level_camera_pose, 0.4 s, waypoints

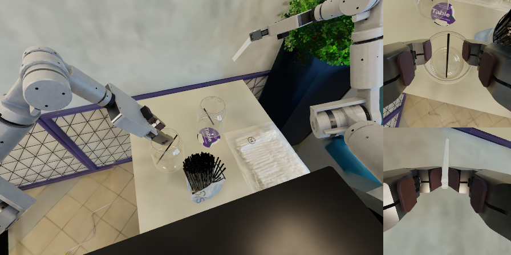R 287 421 854, -42 59 69, -85 0 -52, 18. L -107 605 427, 43 87 23, 46 1 -89, 70. Base. Head -19 55. Camera 820, 0 80 60, 100 0 0
R572605464458559569415500448018 L473651357543587523546501411070 B500500500 E500500

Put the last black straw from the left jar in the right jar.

R572605464457559569415500447018 L471654355542588522545501411072 E500499
